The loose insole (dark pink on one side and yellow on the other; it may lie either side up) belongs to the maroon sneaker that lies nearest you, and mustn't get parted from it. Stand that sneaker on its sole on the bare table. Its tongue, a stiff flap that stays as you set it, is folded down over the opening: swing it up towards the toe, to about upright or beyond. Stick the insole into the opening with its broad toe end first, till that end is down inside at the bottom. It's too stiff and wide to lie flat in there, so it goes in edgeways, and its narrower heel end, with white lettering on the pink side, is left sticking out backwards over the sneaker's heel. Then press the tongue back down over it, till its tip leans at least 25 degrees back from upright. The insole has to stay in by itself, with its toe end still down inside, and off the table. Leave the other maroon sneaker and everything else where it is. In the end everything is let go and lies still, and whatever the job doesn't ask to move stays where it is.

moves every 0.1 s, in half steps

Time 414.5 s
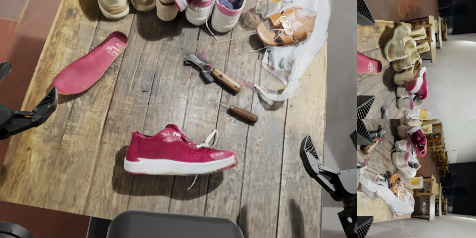C574 R599662290489527596599502511108e574680162 L441660316544527586589502454109e411675188

L516500495490512501490
L533502489478524502490
L531494491478528504483
L529490493480528502487
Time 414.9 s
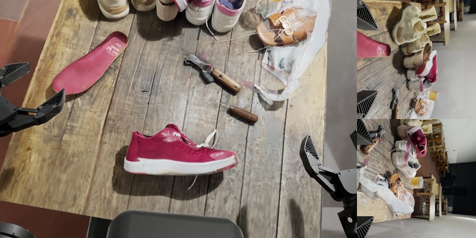C574 R599662290489527596599502511108e574680162 L447662313555538574581495442098e403674199

L531492493478526502483e421448580
L533494493478528502488e418430572
L529502491476528504483
L535502489474528502488
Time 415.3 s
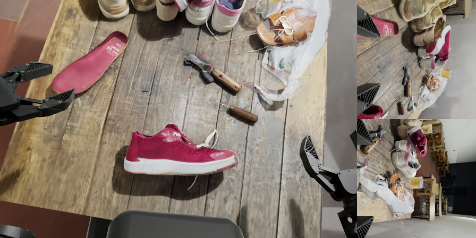C574 R599662290489527596599502511108e574680162 L456661310570550551566483427077e387660216

L535500491476528502483e442406562
L533502491476528502488e443392552
L533512487472528505486
L535512487474528502491
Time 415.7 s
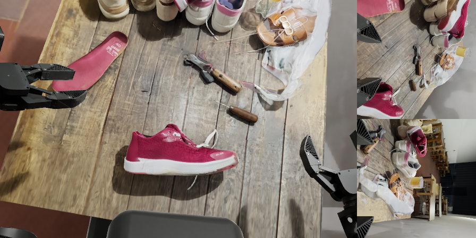C574 R599662290489527596599502511108e574680162 L464661307577558526550470419060e377640228

L535512489474528502490
L535516487474528502493e488362559
L533520487474528504493
L533528485472528505495
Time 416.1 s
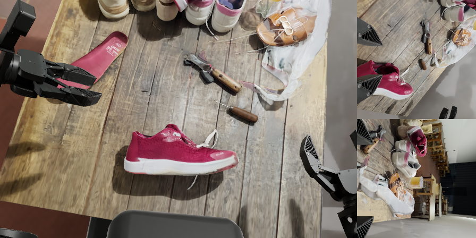C574 R599662290489527596599502511108e574680162 L472662305580560498532456416051e377613241

L529532485473528507500
L529534485473528507500e569388592
L531534485472528505500e577424593
L531536485474528504500
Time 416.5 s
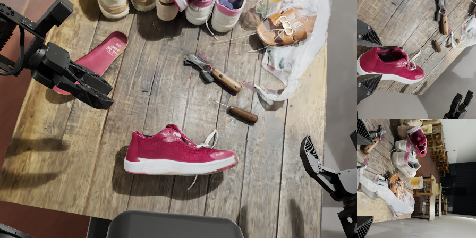C574 R599662290489527596599502511108e574680162 L479667302575559471516441421049e390591259

L535532487474528504500
L537528486474528502500
L539528486474528502500
L537528486474530502500
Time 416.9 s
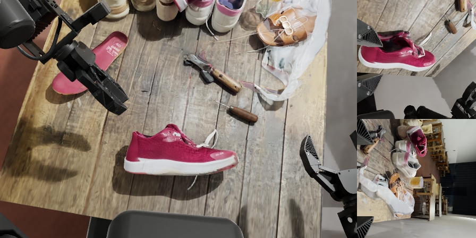C574 R599662290489527596599502511108e574680162 L486672298565552445501427432049e407590275

L535532485478528502500
L535536483480526502500
L528540477482520502500
L524540478486516501500
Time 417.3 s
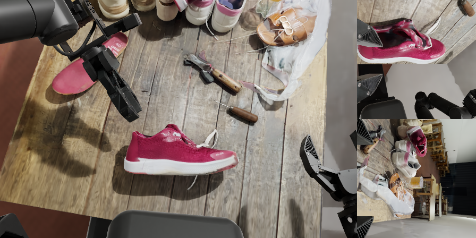C574 R599662290489527596599502511108e574680162 L492678294554544428492418443049e422596286

L516532478490512501500
L514526483494508501500
L509520485494506501500
L507516487496506500500
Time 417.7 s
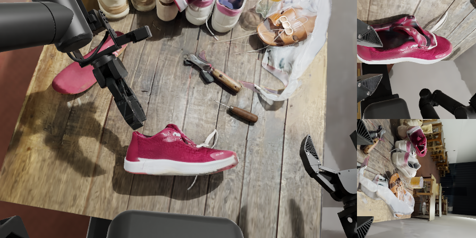C574 R599662290489527596599502511108e574680162 L494683291550541424489415448049e427600289

L507514489496504500500
L507512491
L505510493498502498500
L505508493498504498500
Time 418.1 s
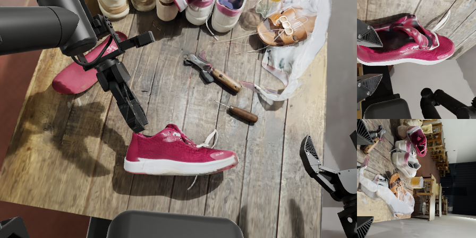C574 R599662290489527596599502511108e574680162 L495686289549539422488414450049e428602290

L505508493
L505510493
L504506496
L502502498
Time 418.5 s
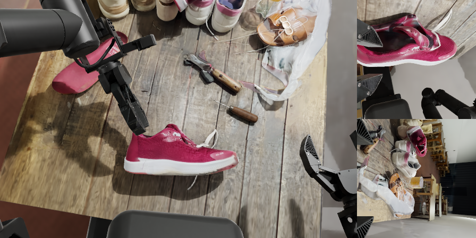C574 R599662290489527596599502511108e574680162 L496687289548539421488414450049e430603290

hold
hold
L516512478490502505500
L530524459483502512500
L530524453487502509500
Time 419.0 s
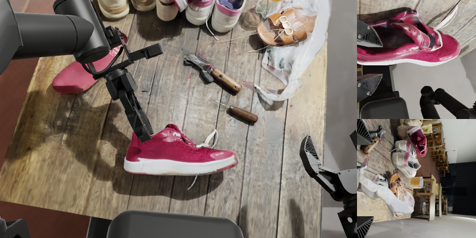C574 R599662290489527596599502511108e574680162 L500690284546536418491411456049e433605291

L522520460494500505500
L517512468
L513510473
L510506481
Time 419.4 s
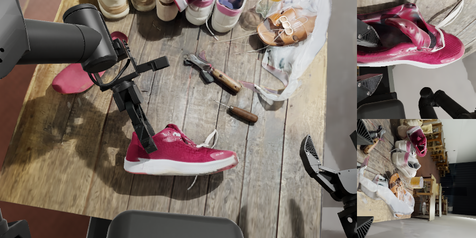C574 R599662290489527596599502511108e574680162 L503693278545535418493410457049e435607292

L508504483
L505502491500500500460
L502500496500500500460
L500500498500500500461
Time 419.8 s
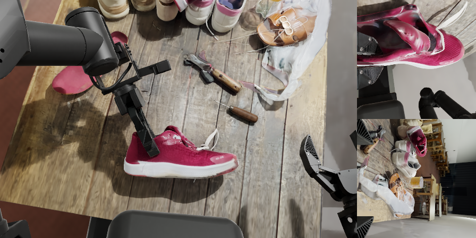C574 R599662290489527596599502511108e574680162 L503693276545535418493410458017e435607292

L500500500500500498480
L500502504502500500487
L500502504502500500487
L500502504502500500487
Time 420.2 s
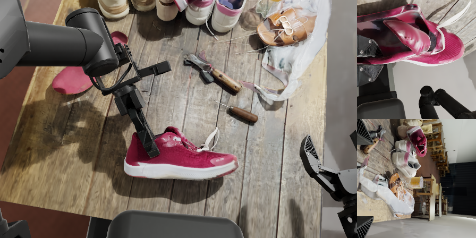C574 R599662290489527596599502511108e574680162 L504693276545534417492409458014e434606292

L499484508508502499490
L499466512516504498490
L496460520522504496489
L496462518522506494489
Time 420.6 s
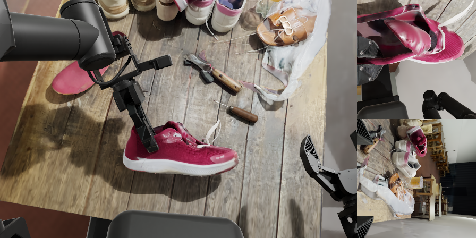C574 R599662290489527596599502511108e574680162 L503689278543542420491414450012e432601290

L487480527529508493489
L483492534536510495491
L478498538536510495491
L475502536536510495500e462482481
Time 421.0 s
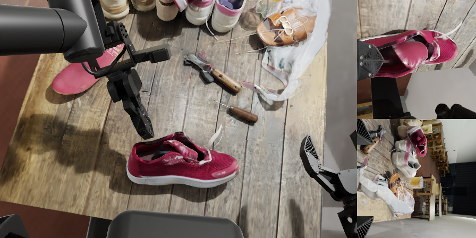C574 R599662290489527596599502511108e574680162 L498687286540561431483431429000e426593287

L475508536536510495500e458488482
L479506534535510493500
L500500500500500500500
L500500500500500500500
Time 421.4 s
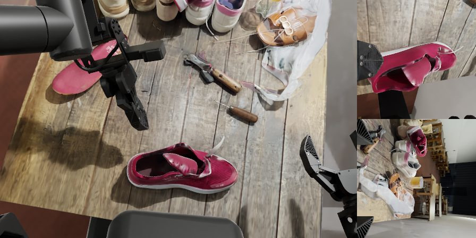C574 R599662290489527596599502511108e574680162 L496689291539569439479442421000e421592284

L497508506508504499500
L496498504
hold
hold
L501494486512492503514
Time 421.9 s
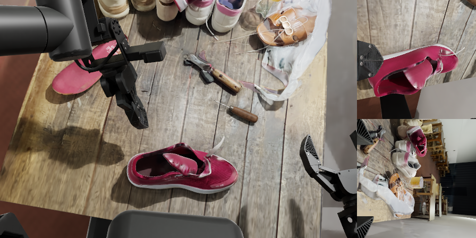C574 R599662290489527596599502511108e574680162 L496689292539572443480446418001e420591283

L504486476527484506510
L505474469531482505518
L505474469531484505512
L505478467531484505515
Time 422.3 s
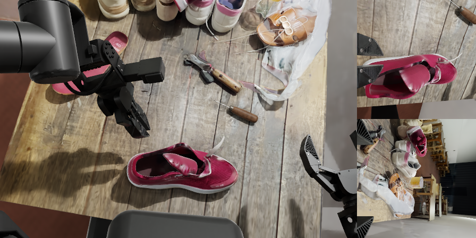C574 R599662290489527596599502511108e574680162 L497686287542584467494466406019e412582275

L507480465531484505510
L505486465531484505511
L505490465531484505507
L505498465527486506505
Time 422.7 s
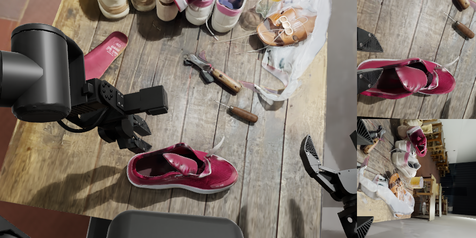C574 R599662290489527596599502511108e574680162 L498685282542591493509488401031e408577269

L505502467523488506500
L505502471518490504500
L502500482510498501500e502500500
L503502486508498501500e500502502
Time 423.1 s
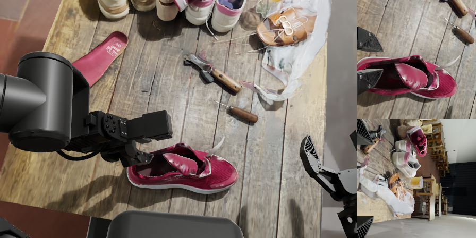C574 R599662290489527596599502511108e574680162 L499685278540592505514499401032e409575267

L503504488510494503500
L502504480508496503500
L502504484508496501500
L503504486508496501500
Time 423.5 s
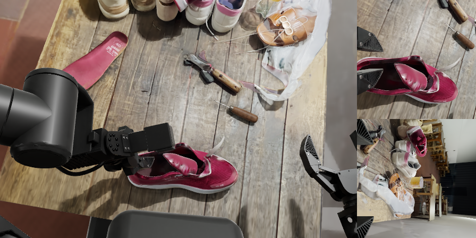C574 R599662290489527596599502511108e574680162 L499685276538591515520508402032e411574268

L502504484508496503500
L501502488
L501502492
L502500496
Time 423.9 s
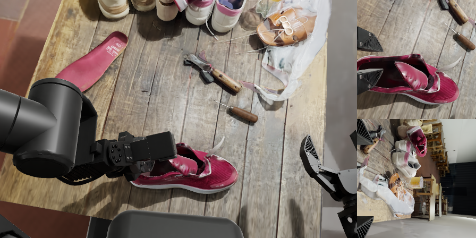C574 R599662290489527596599502511108e574680162 L499686275536591518521511403032e413573269

hold
Le494506503
Le494506503
hold
hold
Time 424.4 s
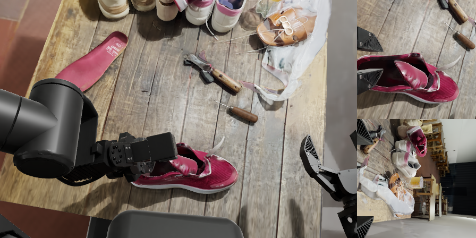C574 R599662290489527596599502511108e574680162 L499686274536591518521511403032e413574270

hold
L509524507
L519548512500500498500
L517554508
L513548505
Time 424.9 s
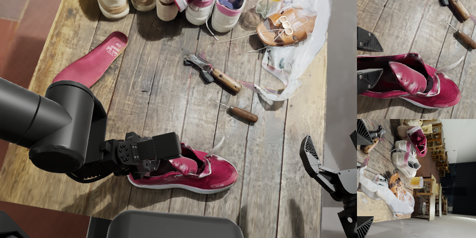C574 R599662290489527596599502511108e574680162 L503693276538591518521511403032e417579276

L513540505
L511538505
L508530503
L506524503
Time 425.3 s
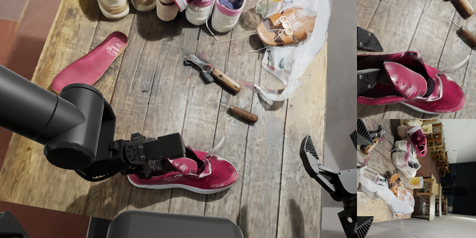C574 R599662290489527596599502511108e574680162 L505700277537591518521511403032e422583280

L504514504500498500468
L500506502500498500468
L500502500500500500478
L501504494498502500489
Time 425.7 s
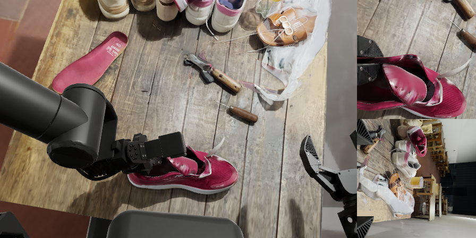C574 R599662290489527596599502511108e574680162 L505701279537591519522512403012e422584281

L499504494498502500489
L499504492496502500489e496508502
L500492496
L500480496
L499474512
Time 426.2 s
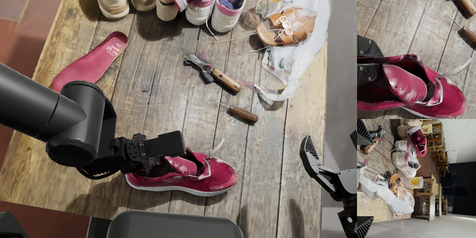C574 R599662290489527596599502511108e574680162 L505699278537592517521509403012e421583280

L500474524504504498490
L494480543504506498490
L489486555504510498490
L483494570504510500490
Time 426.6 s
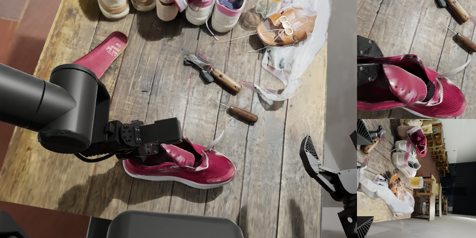C574 R599662290489527596599502511108e574680162 L503696286539591515514510402012e416581277

L481498572504512500490
L479498576504512498490
L479498574504510498490
L479498574504510500490
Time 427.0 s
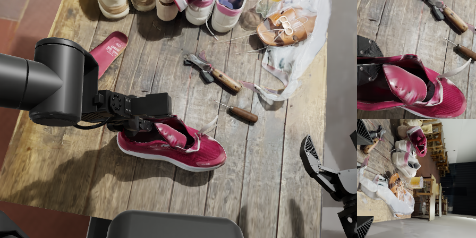C574 R599662290489527596599502511108e574680162 L499696300541590513504512401012e412583275

L479498574504512500490
L481498572504512498490e482520500
L484498562502510498490e484522502
L490500543
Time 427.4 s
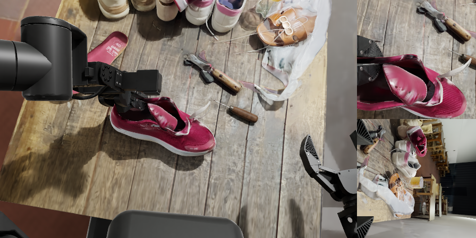C574 R599662290489527596599502511108e574680162 L495696311542590511496514401012e409586275

L495498537502504498490
L495498533502506498490
L493500531502506500490
L494502523
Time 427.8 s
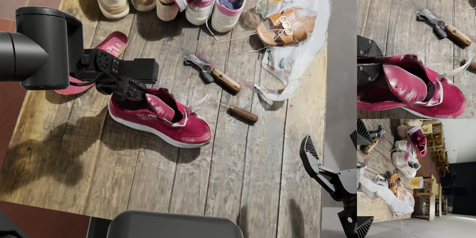C574 R599662290489527596599502511108e574680162 L493696318542590510492515401012e409587276

L496502518
L499500512500502500490
L501504508
L500510504
